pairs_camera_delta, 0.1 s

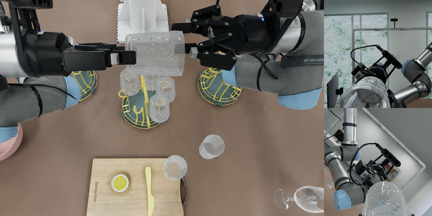R -51 -95 368, 100 -3 9, 9 39 -92, 66. L 31 -128 383, -99 9 -11, -12 -91 40, 44. Camera 815, 7 -41 -91

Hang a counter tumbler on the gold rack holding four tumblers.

R: position x=-17 y=-1 z=-6 rotation rx=-0.5 ry=-2.1 rz=+2.4 grip=-40 | L: position x=+0 y=-1 z=-2 rotation rx=+3.7 ry=-0.1 rz=+0.7 grip=+5
